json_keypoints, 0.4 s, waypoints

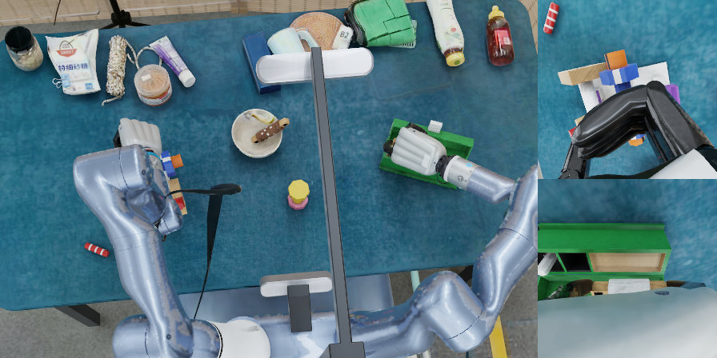R 426 -298 96, 40 -16 -90, 36 93 0, 83, tips -10 78 133, -22 146 146, -25 79 89, -39 79 74, -58 82 68. L 432 306 138, -7 15 -99, 100 0 -7, 33, tips 4 94 123, 24 121 145, 24 77 86, 39 75 74, 56 75 66. Camera -133 70 1474, 35 -3 -94, -8 -100 0
{"right": {"points": [378.0, -279.2, 204.5, 407.7, -346.4, 96.5, 445.2, -250.0, 96.3], "thumb": [-10.1, 77.7, 133.3], "index": [-21.8, 146.2, 145.8], "middle": [-24.8, 79.2, 88.9], "ring": [-39.1, 79.3, 73.8], "little": [-57.5, 82.3, 68.0]}, "left": {"points": [440.6, 288.1, 256.9, 458.8, 305.6, 136.6, 406.0, 305.6, 140.3], "thumb": [3.5, 94.2, 122.7], "index": [23.9, 121.4, 144.6], "middle": [24.1, 77.2, 86.3], "ring": [39.4, 74.6, 74.2], "little": [56.2, 75.5, 65.9]}}

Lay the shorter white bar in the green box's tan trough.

{"right": {"points": [374.5, -281.2, 189.7, 414.3, -325.9, 81.8, 434.8, -272.4, 82.4], "thumb": [-10.1, 77.2, 133.6], "index": [-21.8, 145.7, 145.9], "middle": [-24.7, 79.2, 88.7]}, "left": {"points": [440.7, 288.3, 257.1, 462.0, 305.9, 136.6, 402.9, 305.8, 140.8], "thumb": [3.3, 94.8, 121.9], "index": [23.9, 121.1, 144.5], "middle": [24.1, 77.2, 86.2]}}
